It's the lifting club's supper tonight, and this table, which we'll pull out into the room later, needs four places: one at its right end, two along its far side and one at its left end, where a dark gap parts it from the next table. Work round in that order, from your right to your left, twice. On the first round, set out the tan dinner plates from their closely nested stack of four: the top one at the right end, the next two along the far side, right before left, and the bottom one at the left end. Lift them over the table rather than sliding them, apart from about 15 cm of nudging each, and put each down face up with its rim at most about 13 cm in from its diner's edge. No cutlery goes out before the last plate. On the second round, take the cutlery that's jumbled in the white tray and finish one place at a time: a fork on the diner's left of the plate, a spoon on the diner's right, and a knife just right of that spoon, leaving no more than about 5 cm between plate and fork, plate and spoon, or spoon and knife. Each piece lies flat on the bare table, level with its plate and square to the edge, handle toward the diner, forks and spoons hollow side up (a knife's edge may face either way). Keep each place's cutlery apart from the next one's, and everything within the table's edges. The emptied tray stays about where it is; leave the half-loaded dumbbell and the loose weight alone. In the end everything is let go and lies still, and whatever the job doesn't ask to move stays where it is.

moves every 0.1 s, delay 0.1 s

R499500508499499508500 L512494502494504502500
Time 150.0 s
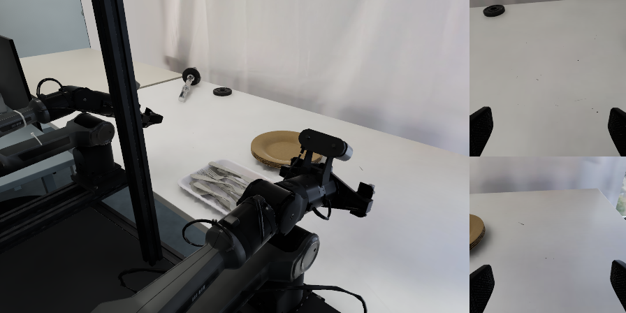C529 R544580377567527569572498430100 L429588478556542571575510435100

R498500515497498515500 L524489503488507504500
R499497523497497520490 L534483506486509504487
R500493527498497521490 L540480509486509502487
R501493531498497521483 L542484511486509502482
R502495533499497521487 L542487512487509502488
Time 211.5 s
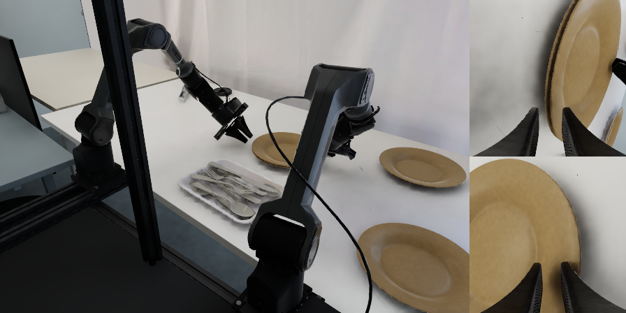C529 R556617468477577560588543478016 L505616487573562471558421480020

L512508501
L512507500
L512507500
L510507501
L507506502
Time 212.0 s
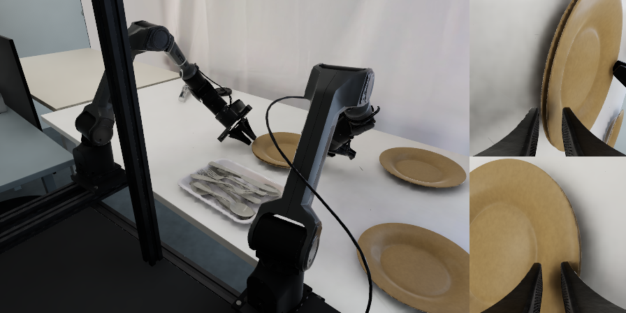C529 R556617468477577560588543478016 L508617486573562471558421480020

L505505503
L505504503
L505505503
L505505503
L503504502
L502502501501499500481
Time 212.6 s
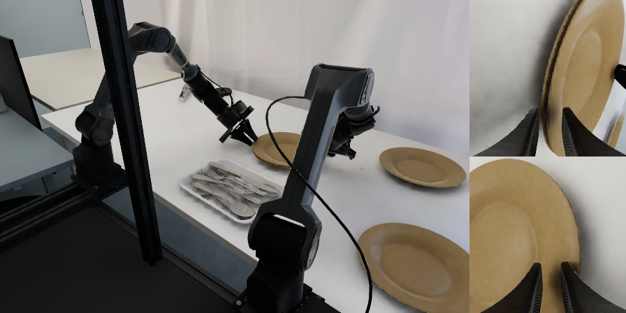C529 R556617468477577560588543478016 L509618487573562472559422480020

L501501500501499500481
L501500500500500500495
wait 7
R500496501 L499493500
R500492500 L498486501
R503488499 L498480500
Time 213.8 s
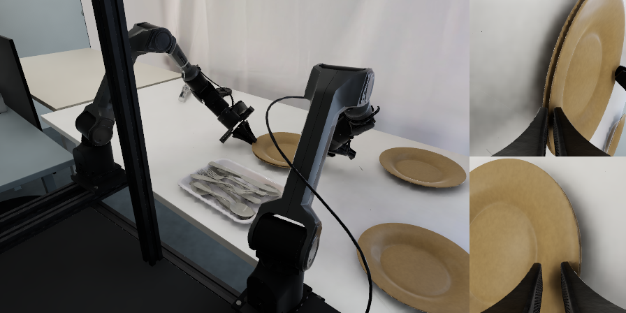C529 R556617467477577559588542478016 L509618487573562472559422480005

R506484498 L497475501
R516483494 L490477504
R525482491 L481482508
R531480490503501499500 L474487510
R533479491504501499500 L470491510
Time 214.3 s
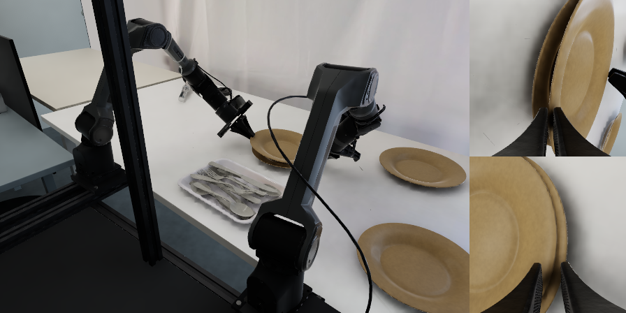C529 R559618463476579556588542477016 L507613489573563473560422481004

R530477495505500499500 L479492503
R526478497505499499500 L488493499501502498497
R522479498505499499500 L494494497
R514481501505499498500 L495494497501502499520
R509482505505499498500 L495494498501502499520
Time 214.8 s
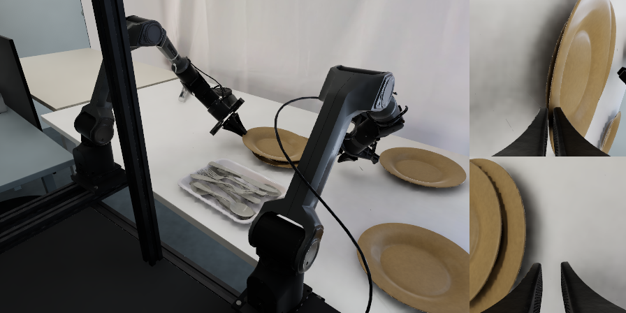C529 R569616458476579556587543476016 L501613491573563473560422482007

R505482507505499498500 L496494498501502499513
R504482508505499499500 L496496498
R505482508504499499500 L497499497
R505482508504499499500 L498500498
R504485506504500499500 L502504498
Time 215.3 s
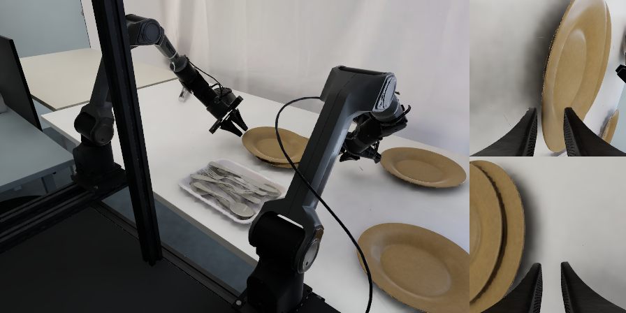C529 R569614458476579557588543478016 L501611491574562473559422481022

R503491503 L505506498
R501493502 L507507497
R501494502 L506507498
R500495502 L507509499
R500497501 L508511499
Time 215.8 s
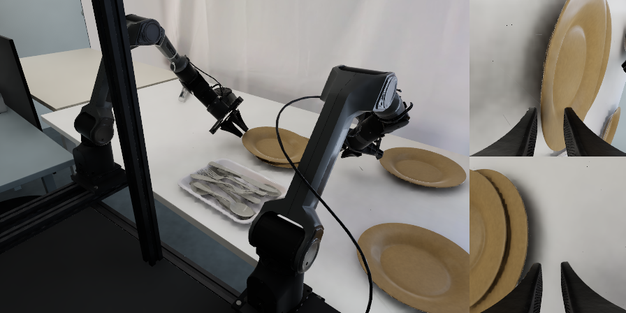C529 R570612459477578559588543478016 L501611490573562472558421479022

L509512500
L509511501
L508508502
L507506503
L505505503500498500478
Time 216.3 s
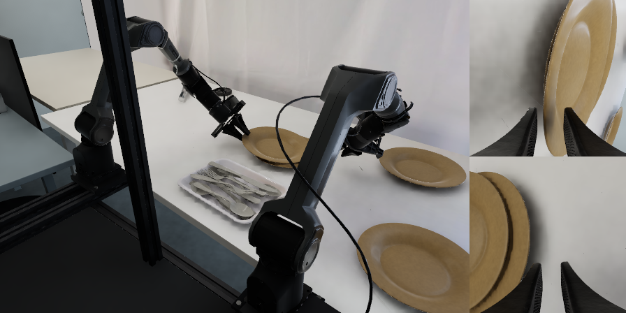C529 R570612459477577559588543479016 L503614488573562472559422480022

L505505503500498500478
L504505503500498500492
L504505503500498500495
L503505502500499500495
L502504502500499501495
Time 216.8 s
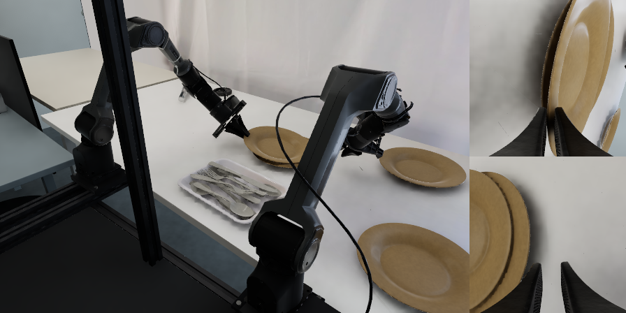C529 R570612459477577559588543479016 L504614489574561472558421480006

L500504502
L499504502
L498504501
L499503501
L499503500
L499502500
L498502500
L499502500
L499502500
L499502500
L499502500
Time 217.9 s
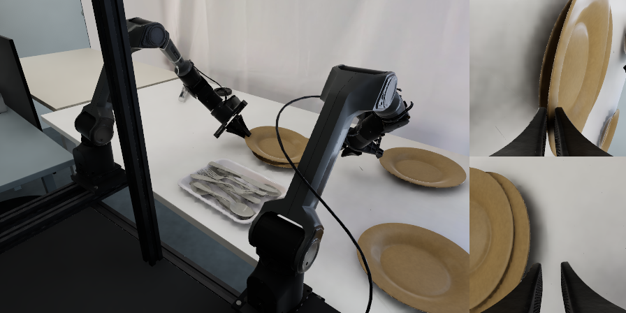C529 R570612459477577559588543479016 L505614489574561472558421481006

L499502500
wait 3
L500478498
L501455496
L500439507500497496495
L500428518499495491495
L500436529498493487496
L498449536498492487500
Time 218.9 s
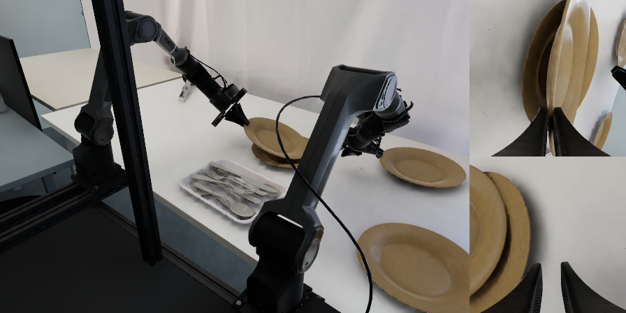C529 R570612459477577559588543479016 L503603492575562475560422484004

L497465538499492489500
L498472538499493490500
L499478536499494490500
L499480535499494491498
L498482535500494491498
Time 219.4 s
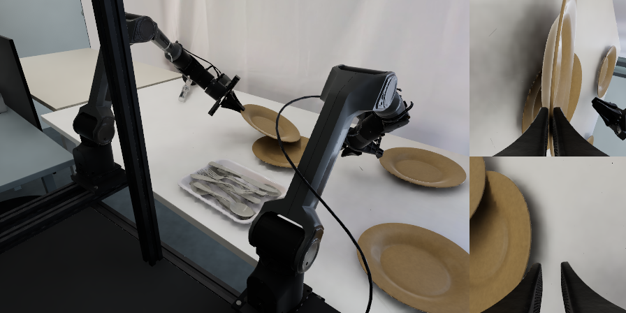C529 R570612459477577559588543479016 L500599510580558486558419494004

L498483536501494491498
L497485536501493491498
L497485537502493491498
L497485538502493491498
L497484539503493491498
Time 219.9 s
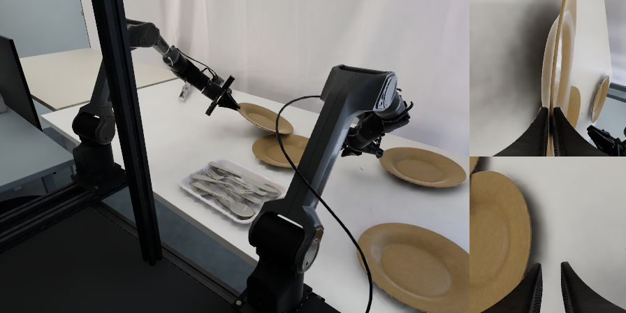C529 R570612459477577559588543479016 L497604525583556496556417503004

L497482540504493491498
L497481540504493491498
L497483539504494491498
L496486538504493491498
L497497525503496495498
